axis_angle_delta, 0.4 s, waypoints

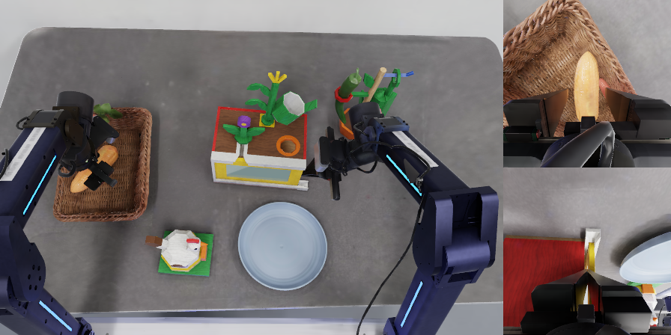R 376 -146 63, 1 64 -77, -100 1 -1, 0. L 364 346 85, 14 22 -97, 54 80 26, 51. Camera 11 10 865, 43 -3 -90, 0 -100 4

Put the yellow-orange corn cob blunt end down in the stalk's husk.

right position: 0.1 0.1 0.0; rotation: 0.44 -0.81 0.37 0.2
left position: 0.2 0.2 -0.7; rotation: -0.92 -0.35 -0.17 0.3; gripper: 5.2
